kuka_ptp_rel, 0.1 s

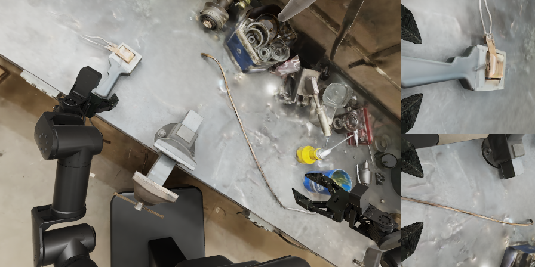R joints 101 -39 -101 -155 -74 39 28, 230 -346 209, 46 34 -82, 59 -81 0, 69. L joints -23 25 -7 -97 -11 64 -50, 580 282 24, 56 -33 -76, -51 -86 -1, 75. Camera 311 219 905, 12 -31 -94, -4 -95 30

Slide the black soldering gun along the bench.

R: GRIP(70.0)
L: PTP_REL {A1 -0.21, A2 -0.16, A3 -0.06, A4 0.51, A5 -0.03, A6 -0.34, A7 0.18}
L: GRIP(73.9)
